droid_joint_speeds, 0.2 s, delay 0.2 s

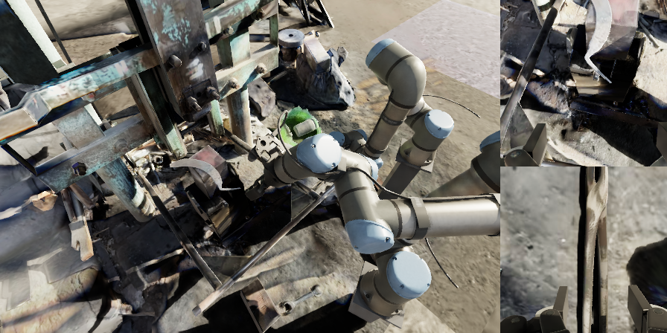R joints -40 -132 -135 -4 89 155, 365 -138 52, 0 -1 -100, -96 27 -1, 51. L joints -59 -68 -114 -63 68 34, 487 382 589, 52 -12 -84, -16 -99 4, 88. Camera 277 800 1262, 30 -54 -79, -87 -48 0

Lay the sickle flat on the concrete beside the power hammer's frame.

[-0.33, 0.63, -0.30, -0.32, 0.02, -0.54, 0.42, -0.23, -0.60, 0.18, 0.48, -0.11, 0.01, 0.00]
